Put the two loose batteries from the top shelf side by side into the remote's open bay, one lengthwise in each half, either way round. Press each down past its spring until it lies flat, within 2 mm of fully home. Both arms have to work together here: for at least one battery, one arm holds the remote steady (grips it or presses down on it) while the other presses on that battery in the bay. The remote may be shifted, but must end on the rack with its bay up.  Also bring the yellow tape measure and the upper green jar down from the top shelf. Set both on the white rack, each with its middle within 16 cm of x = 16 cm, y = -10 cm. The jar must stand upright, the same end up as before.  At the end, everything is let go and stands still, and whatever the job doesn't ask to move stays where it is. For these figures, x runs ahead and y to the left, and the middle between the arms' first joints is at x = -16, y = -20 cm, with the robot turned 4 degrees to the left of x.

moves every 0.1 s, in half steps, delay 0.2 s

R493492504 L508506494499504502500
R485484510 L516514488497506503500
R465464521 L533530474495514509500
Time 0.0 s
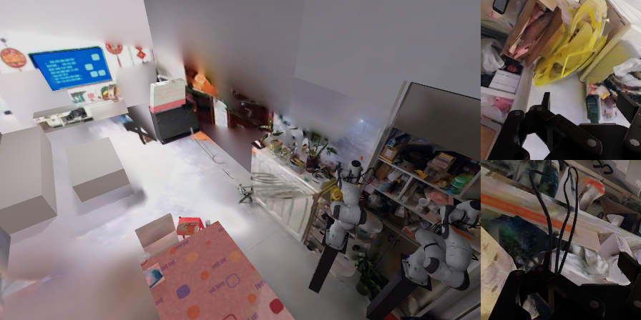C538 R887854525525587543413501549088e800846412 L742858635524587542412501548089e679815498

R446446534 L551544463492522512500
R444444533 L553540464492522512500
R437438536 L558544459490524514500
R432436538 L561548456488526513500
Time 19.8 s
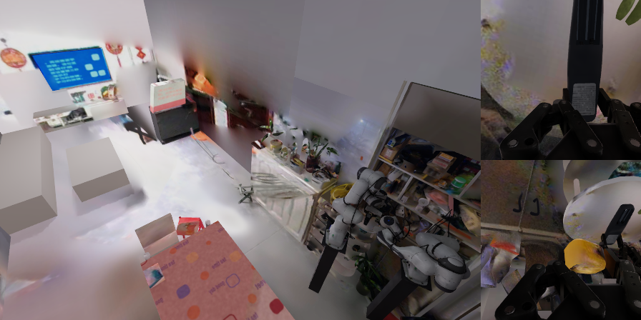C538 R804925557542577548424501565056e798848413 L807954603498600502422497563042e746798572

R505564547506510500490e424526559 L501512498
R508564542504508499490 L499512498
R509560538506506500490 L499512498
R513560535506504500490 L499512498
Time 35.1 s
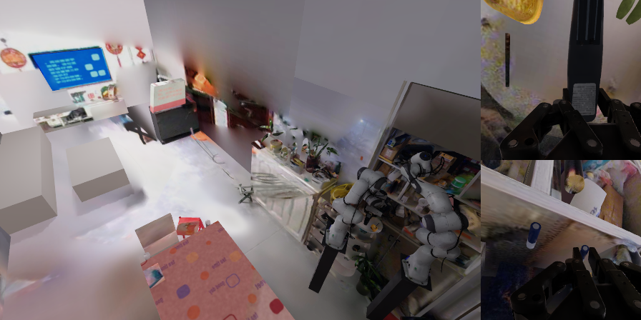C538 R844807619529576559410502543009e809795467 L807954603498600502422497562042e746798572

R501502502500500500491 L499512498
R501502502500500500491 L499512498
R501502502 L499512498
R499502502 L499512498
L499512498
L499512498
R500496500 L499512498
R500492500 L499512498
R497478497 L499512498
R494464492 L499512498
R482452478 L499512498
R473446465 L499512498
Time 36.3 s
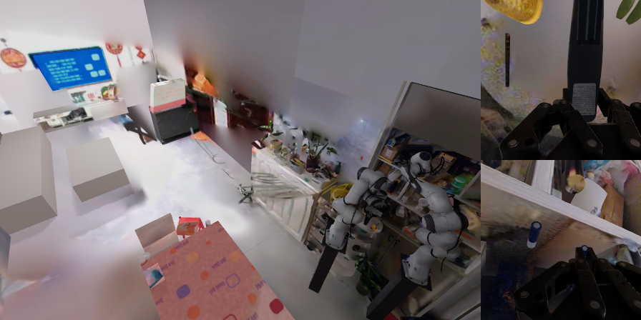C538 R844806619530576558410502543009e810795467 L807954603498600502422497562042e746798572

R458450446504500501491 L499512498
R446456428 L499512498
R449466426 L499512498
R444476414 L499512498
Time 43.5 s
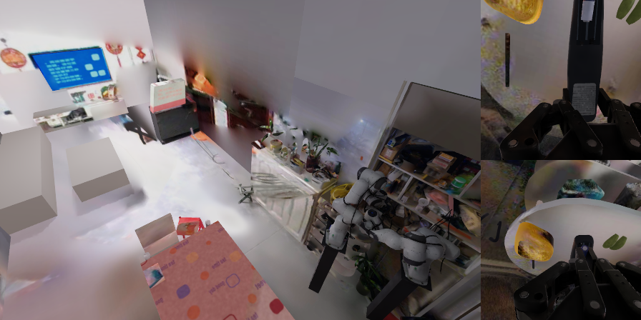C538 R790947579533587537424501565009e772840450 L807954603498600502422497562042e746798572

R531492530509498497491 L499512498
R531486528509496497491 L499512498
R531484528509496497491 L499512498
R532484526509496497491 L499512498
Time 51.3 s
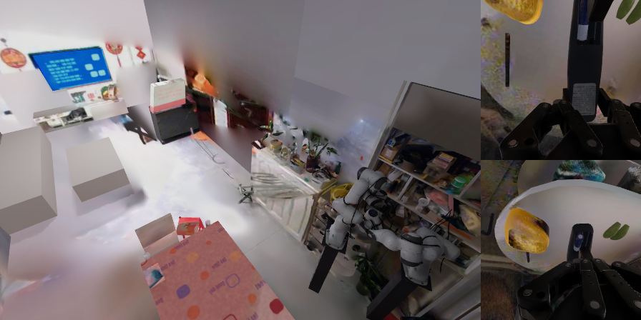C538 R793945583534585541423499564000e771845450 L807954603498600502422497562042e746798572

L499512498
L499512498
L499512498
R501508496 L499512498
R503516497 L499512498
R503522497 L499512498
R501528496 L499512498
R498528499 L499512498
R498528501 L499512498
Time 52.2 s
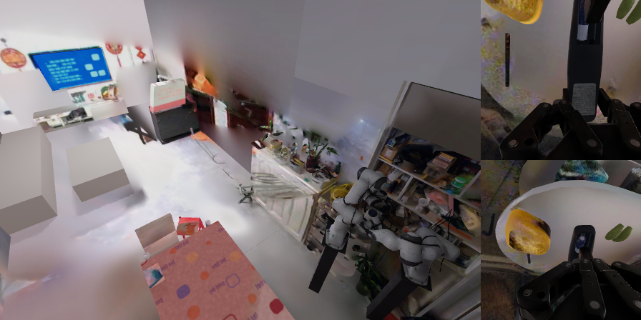C538 R793947583534585540423501564000e770845451 L807954603498600502422497562042e746798572

R496532501 L499512498
R494538498 L499512498
R494540498 L499512498
R494540500 L499512498
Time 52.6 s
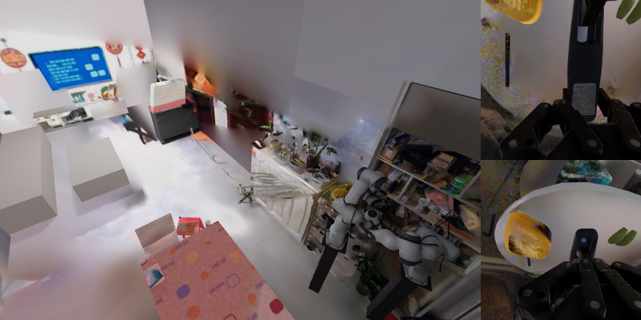C538 R794949583535585540423502564000e770846452 L807954603498600502422497562042e746798572

R494548498 L499512498
R494554498 L499512498
R500500500500500500500 L499512498
R500500500 L499512498
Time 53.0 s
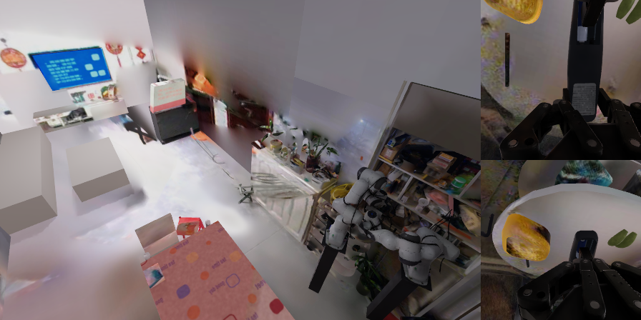C538 R794949584535584541423501564000e769846452 L807954603498600502422497562042e746798572

L499512498
L499512498
L499512498
L499512498
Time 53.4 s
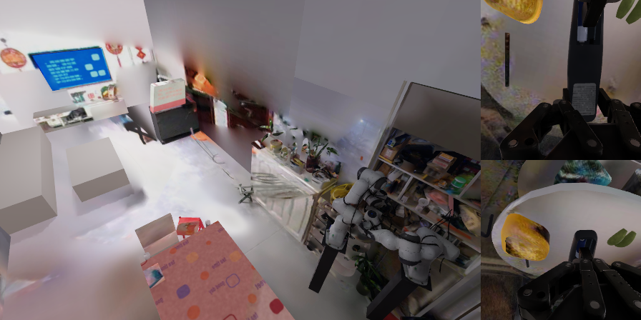C538 R794949584535584541423501564000e769846452 L807954603498600502422497562042e746798572

R499496498 L499512498
R495492494 L499512498
R492478485 L499512498
R488464476 L499512498
R497448460504500499500 L499512498
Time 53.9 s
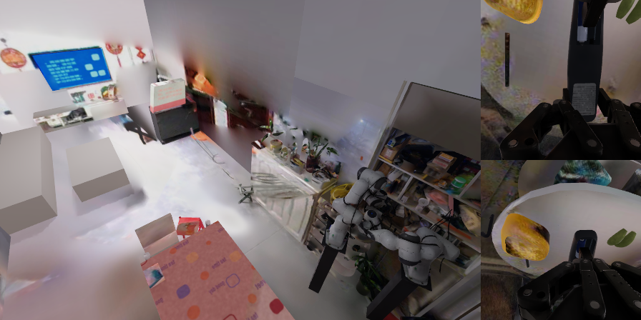C538 R793948584535585540423502564000e770846450 L807954603498600502422497562042e746798572

R511438443 L499512498
R536438427506504500500 L499512498
R554442416504506499500 L499512498
R556454423502506501500 L499512498
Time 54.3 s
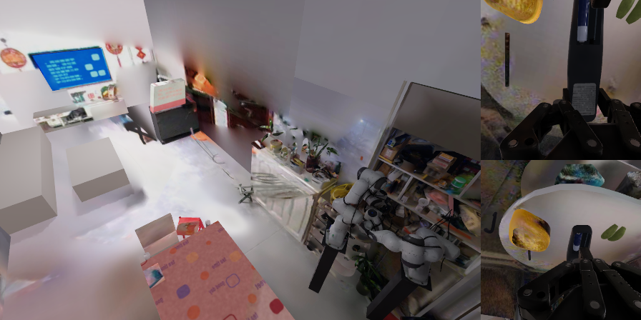C538 R793940579535584542423501563000e774844443 L807954603498600502422497562042e746798572

R563458423502506501500 L499512498
R565460423501506502500 L499512498
R561466428499506502500 L499512498
R566452426499508502500 L499512498
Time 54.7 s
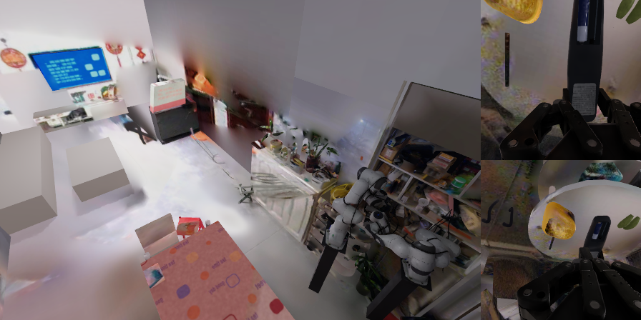C538 R800933570537582543424500565000e782842431 L807954603498600502422497562042e746798572

R571440423497508503500 L499512498
R575416431496508505500 L499512498
R578398440496506505500e598496417 L499512498
R579384453496506505500e582518426 L499512498
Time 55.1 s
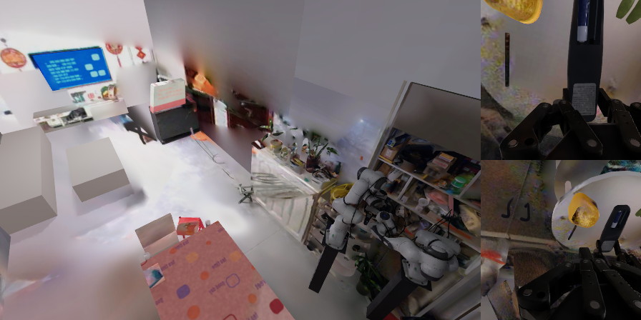C538 R808922561538583541426501567000e792840421 L807954603498600502422497562042e746798572

R579374465499506504500 L499512498
R578368475499504502500 L499512498
R579366480498504501500 L499512498
R579366482498504501500 L499512498
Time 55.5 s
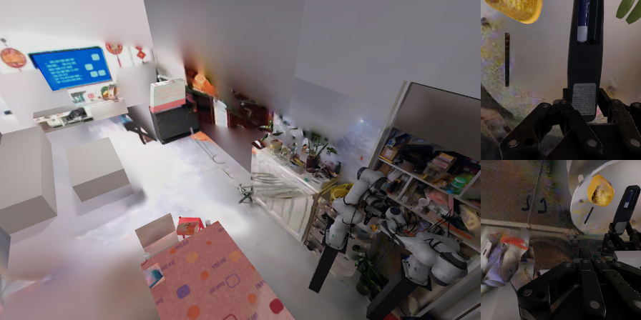C538 R817902556536585537430499571000e802841413 L807954603498600502422497562042e746798572

R579368482496502501500 L499512498
R570370488496502501514 L499512498
R564368494495502503500 L499512498
R552366507494502500510e458458544 L499512498
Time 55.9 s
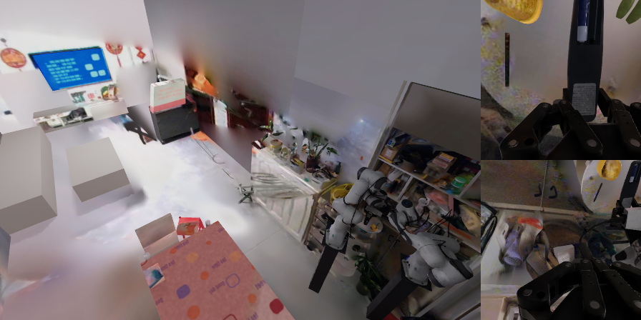C538 R826884553536586536431498573000e802845411 L807954603498600502422497562042e746798572

R542366519494502500500e458436556 L499512498
R528366533494500500504 L499512498
R513370546491498502505 L499512498
R508372559489498501512 L499512498
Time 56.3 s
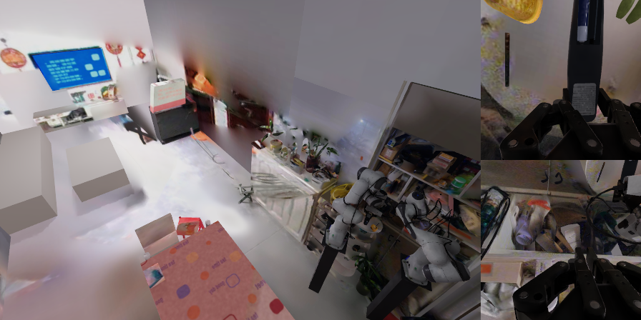C538 R833858553537585537433497574014e797842416 L807954603498600502422497562042e746798572

R505372566487498502505 L499512498
R506372571486496504512 L499512498
R507370573486496506506 L499512498
R510370578488494505506 L499512498
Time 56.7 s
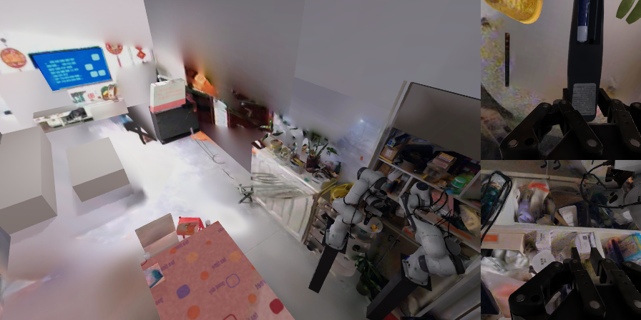C538 R833837558539584537434498575025e793832425 L807954603498600502422497562042e746798572

R511370583490492505500 L499512498
R512376593491490502500 L499512498
R514380600494490500500 L499512498
R519388612494488498500 L499512498
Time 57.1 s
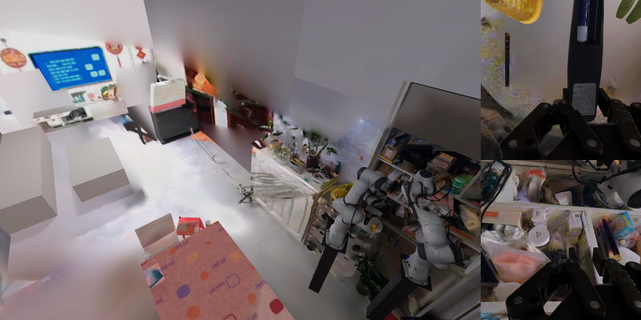C538 R833818564539584537434498575028e793821435 L807954603498600502422497562042e746798572

R523394619497486497500 L499512498
R532422622497486497500 L499512498
R541446623494488498500 L499512498
R540474604494488500500 L499512498
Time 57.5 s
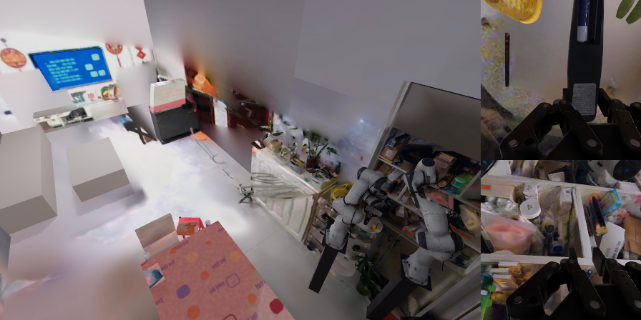C538 R835800575541582541432498573028e796810447 L807954603498600502422497562042e746798572

R551498603494490500500 L499512498
R556514598496490501500 L499512498
R559522595496490501500 L499512498
R555528587496490501500 L499512498
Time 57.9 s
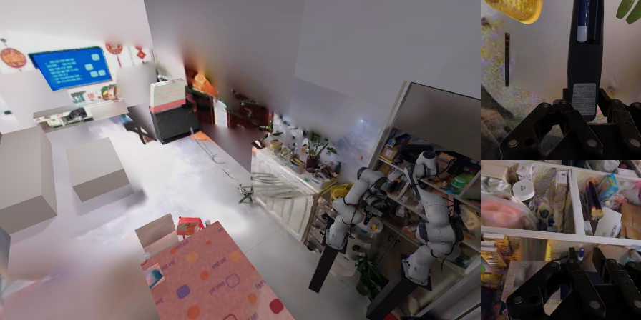C538 R841795586541582540431499572028e799803457 L807954603498600502422497562042e746798572

R549528579497490503500 L499512498
R541526571497492503500 L499512498
R535524565497492503500 L499512498
R530522559498492501500 L499512498
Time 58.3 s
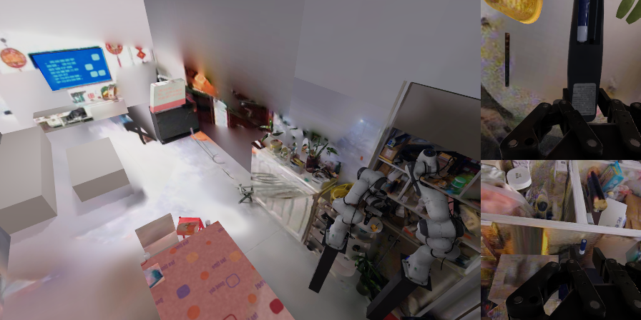C538 R847797592541582540431499572028e801800461 L807954603498600502422497562042e746798572

R529520557498490501500 L499512498
R528520554498490501500 L499512498
R528522554496492501500 L499512498
R530524555496492501500 L499512498
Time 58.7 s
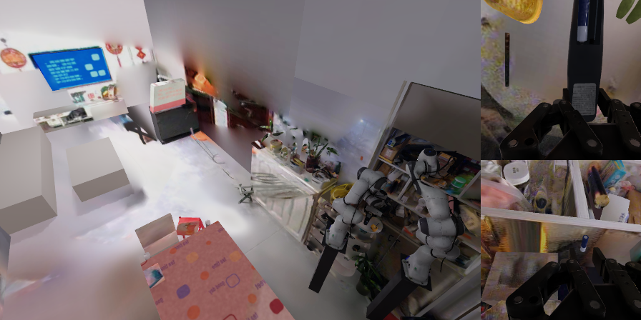C538 R849797594541582540431499572028e802799462 L807954603498600502422497562042e746798572

R526522554498492501500 L499512498
R521520550497492503500 L499512498
R518518545497492503500 L499512498
R515516542497490503500 L499512498
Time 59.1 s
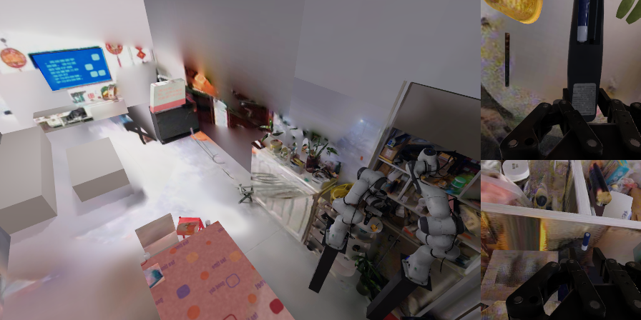C538 R851798596541582540431500572028e803799464 L807954603498600502422497562042e746798572

R513518541498490501500 L499512498
R513518539498492501500 L499512498
R514518536497494503500 L499512498
R513514527497496503500 L499512498
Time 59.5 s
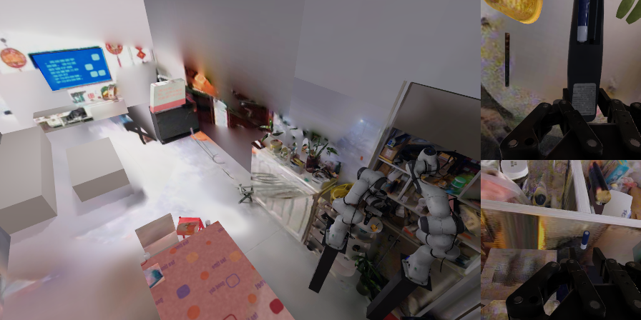C538 R852799598540582541429500571028e804798465 L807954603498600502422497562042e746798572

R508506515 L499512498
R503500505 L499512498
R496496499 L499512498
R493496494 L499512498
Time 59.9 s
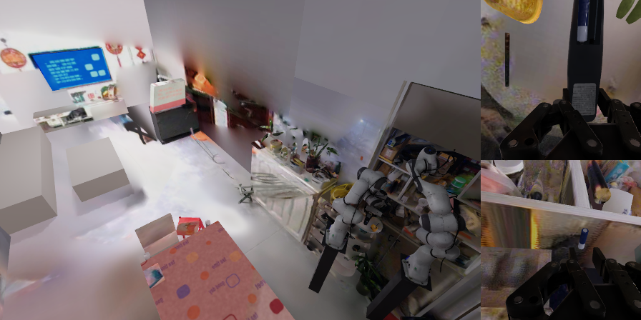C538 R854801602538583540428500569028e806796467 L807954603498600502422497562042e746798572

R494498492 L499512498
R497502491 L499512498
R498504491 L499512498
R498504491 L499512498
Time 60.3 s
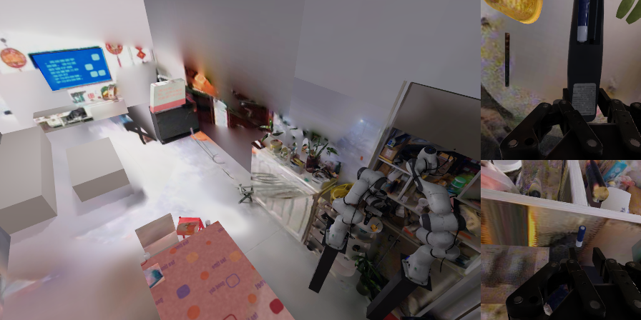C538 R853800602538583541428499569028e807796467 L807954603498600502422497562042e746798572

R498504491 L499512498
R498504491 L499512498
R500504492 L499512498
R500504492 L499512498
R502504494 L499512498
R503504497 L499512498
R503504497 L499512498
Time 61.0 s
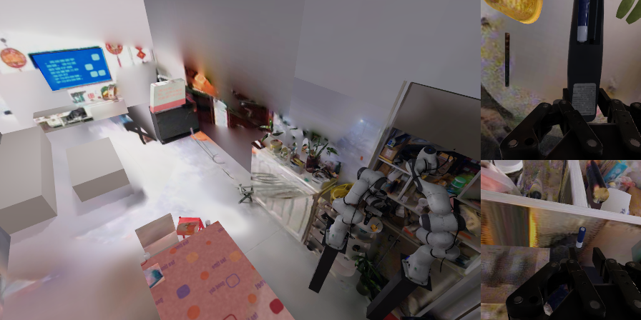C538 R853800601539583540428500569028e806796467 L807954603498600502422497562042e746798572

L499512498
L499512498
L499512498
L499512498
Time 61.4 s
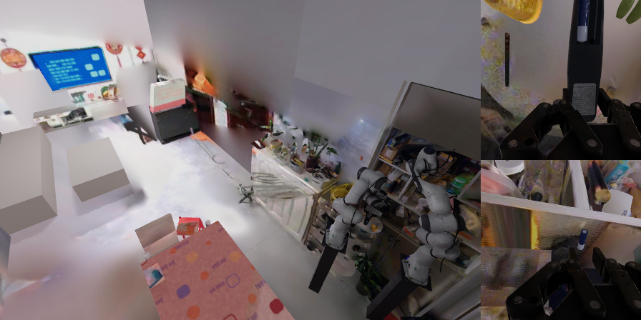C538 R853801601539583540428500570028e806796467 L807954603498600502422497562042e746798572

L499512498
R497498503 L499512498
R497498503 L499512498
R499502504 L499512498
R500506506 L499512498
R504512507 L499512498
R505516510 L499512498
R505516512 L499512498
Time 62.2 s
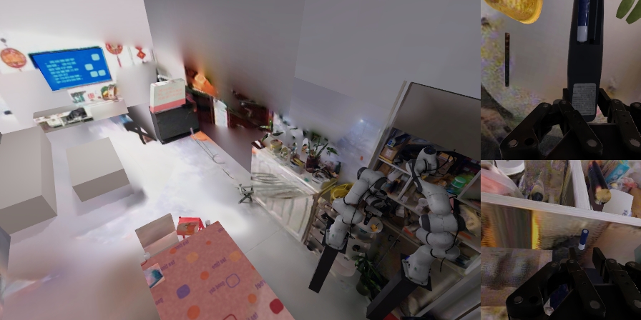C538 R853801601539583540428500570028e806796467 L807954603498600502422497562042e746798572

R503518511 L499512498
R502518513 L499512498
R500516513 L499512498
R500518513 L499512498
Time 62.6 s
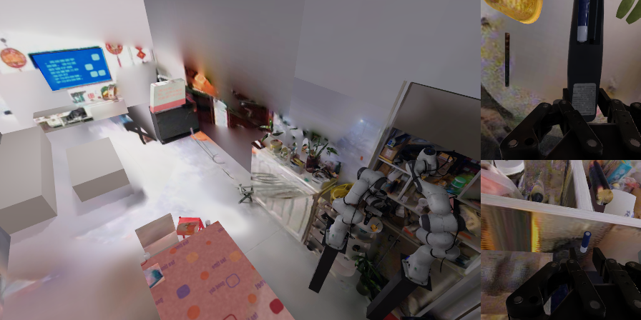C538 R854804601539583540428500570028e806796467 L807954603498600502422497562042e746798572

R500518513 L499512498
R500518515 L499512498
R498518514 L499512498
R498520514 L499512498
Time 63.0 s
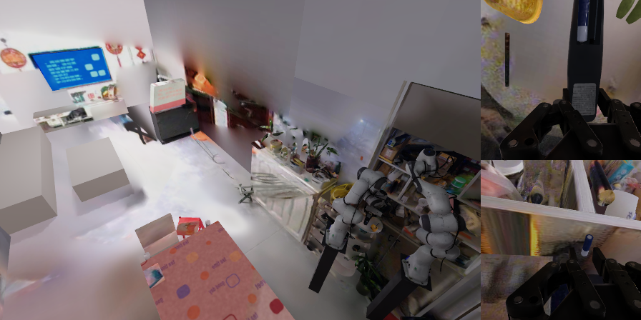C538 R855805602539583540428500570028e806796466 L807954603498600502422497562042e746798572

R497516511 L499512498
R497516511 L499512498
R497518510 L499512498
R495520509 L499512498
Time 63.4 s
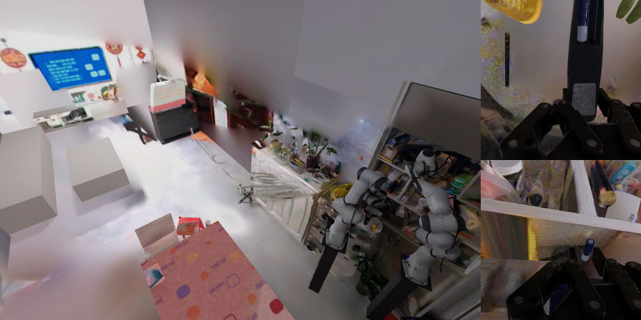C538 R856808603539583540428501569028e806797466 L807954603498600502422497562042e746798572

R496524507 L499512498
R496528507 L499512498
R496530507 L499512498
R496530505 L499512498
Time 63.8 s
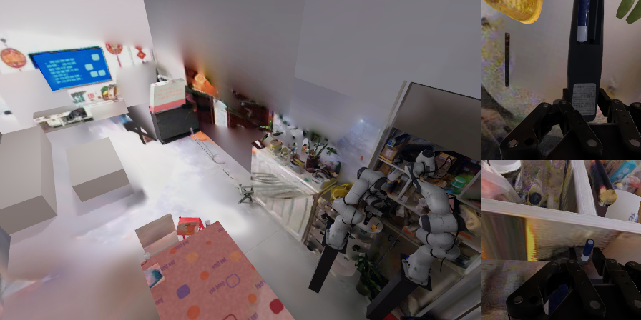C538 R856808603540582541428500569028e805797466 L807954603498600502422497562042e746798572

R494530505 L499512498
R494530505 L499512498
R500500500500500500500 L499512498
L499512498
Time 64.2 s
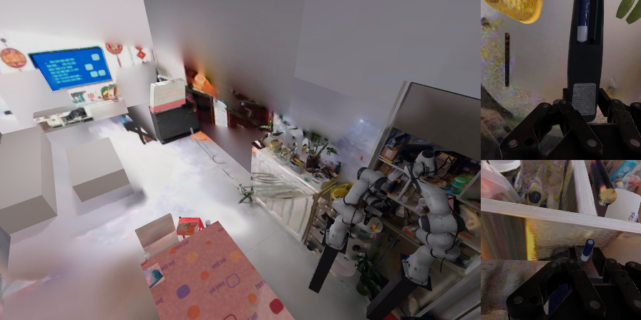C538 R856808603540582541428500569028e805797466 L807954603498600502422497562042e746798572

L499512498
L499512498
R500500500500500500472 L499512498
R500500500500500500472 L499512498
R500500500500500500472 L499512498
R500502500500500500486 L499512498
R500502500500500500491 L499512498
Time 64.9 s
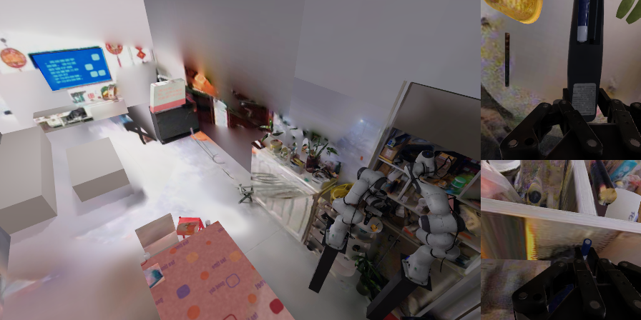C538 R856808603540582542428500569009e805797466 L807954603498600502422497562042e746798572

R500502500500500500491 L499512498
R500502500500500500491 L499512498
L499512498
L499512498
L499512498
L499512498
R500496500 L499512498
R500490500 L499512498
R497478497 L499512498
R493464494 L499512498
R479450481 L499512498
R464440468 L499512498
R445442452497500503491 L499512498
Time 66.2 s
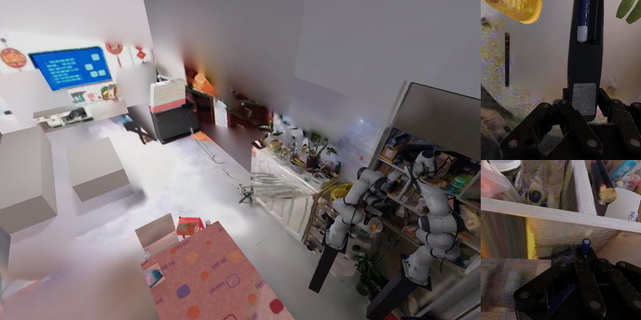C538 R855806603541581542428500569009e804798465 L807954603498600502422497562042e746798572

R432450442 L499512498
R434462447 L499512498
R432476442500500506491 L499512498
R431486438500500508491 L499512498
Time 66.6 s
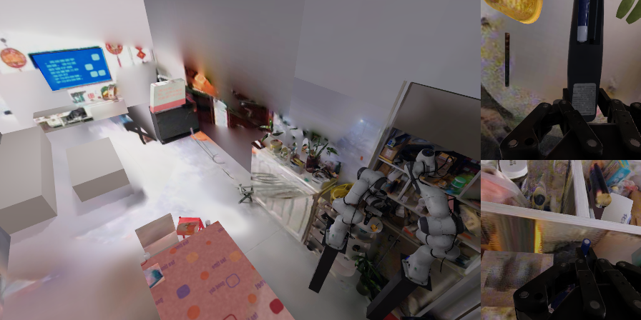C538 R847799594542581540428502570009e802800461 L807954603498600502422497562042e746798572

R441492445500502508491 L499512498
R450514443500502508491 L499512498
R458536439500504508491 L499512498
R468544445500504508491 L499512498
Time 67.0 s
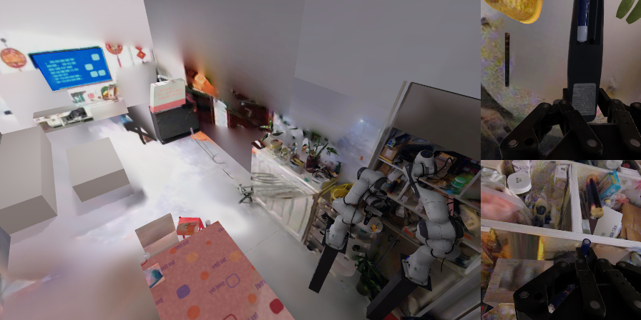C538 R839798587541582540428502570009e799803456 L807954603498600502422497562042e746798572

R477560445500504508491 L499512498
R481570444500504508491 L499512498
R484580441500504508491 L499512498
R488562455502502507491 L499512498
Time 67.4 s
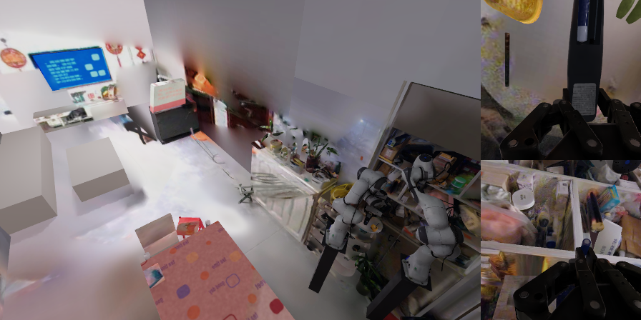C538 R836807579540584537430502571009e796808449 L807954603498600502422497562042e746798572

R488562457503502505491 L499512498
R489566461505502506491 L499512498
R487576459505502506491 L499512498
R488558469505502504491 L499512498
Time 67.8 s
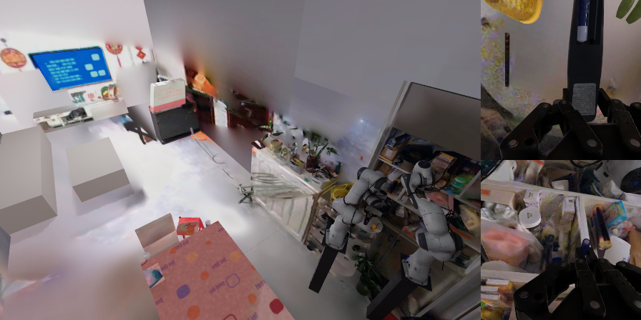C538 R835818572539585535431503572009e794814441 L807954603498600502422497562042e746798572

R489562467505502504491 L499512498
R488566469505500506491 L499512498
R487578467503500505491 L499512498
R487562475 L499512498
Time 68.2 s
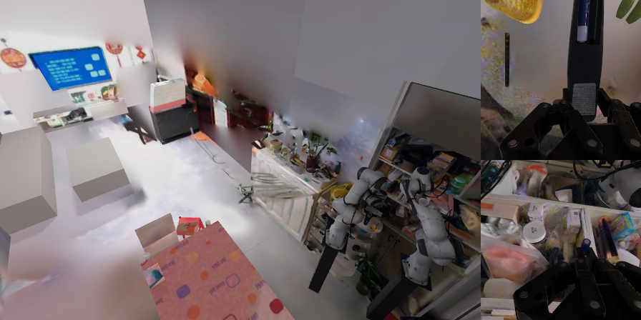C538 R835827567539586534432502573009e793820436 L807954603498600502422497562042e746798572

R486566477 L499512498
R486570477505500504491 L499512498
R485582475 L499512498
R487564481 L499512498
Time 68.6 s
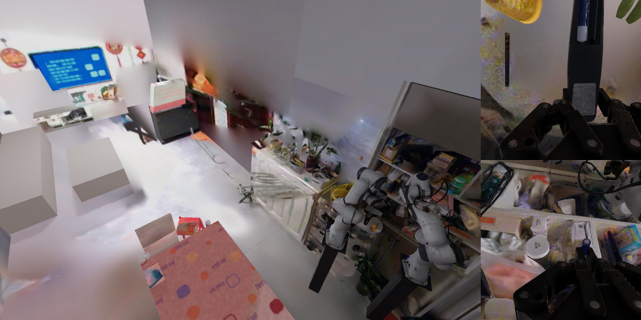C538 R835838563538586533432502573009e793825430 L807954603498600502422497562042e746798572

R485566479504500501491 L499512498
R484570476 L499512498
R485580475503500503491 L499512498
R485562481 L499512498
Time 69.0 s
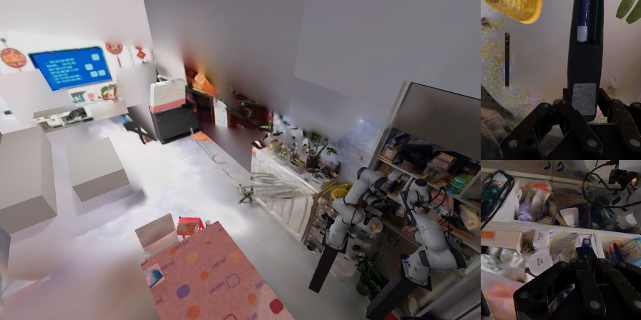C538 R835849559537587532432502574009e794831424 L807954603498600502422497562042e746798572

R483566480 L499512498
R479570481 L499512498
R477580480 L499512498
R479560485 L499512498
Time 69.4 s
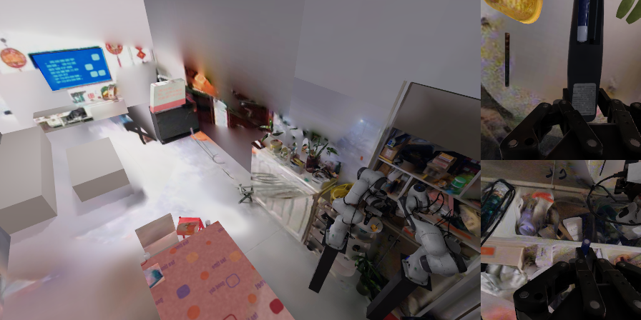C538 R835862555536588531433501574009e796837419 L807954603498600502422497562042e746798572

R474562490506498500491 L499512498
R466566496506496500491 L499512498
R458576500506494500491 L499512498
R453584505507494496491e541512466 L499512498
